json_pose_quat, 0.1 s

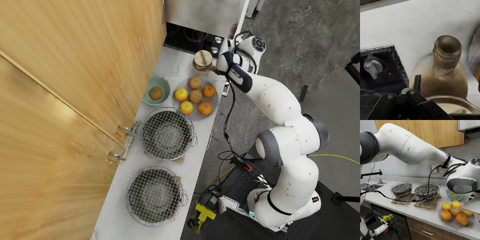R 607 -392 312, 37 5 -93, -18 98 -1, 71. Camera 353 220 1510, 18 -20 -96, -76 -65 0
{"arm": {"position": [0.607, -0.392, 0.312], "rotation": [0.189, -0.090, 0.978, 0.010], "gripper": 0.071}}

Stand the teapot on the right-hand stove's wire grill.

{"arm": {"position": [0.612, -0.392, 0.300], "rotation": [0.186, -0.094, 0.978, 0.008], "gripper": 0.062}}
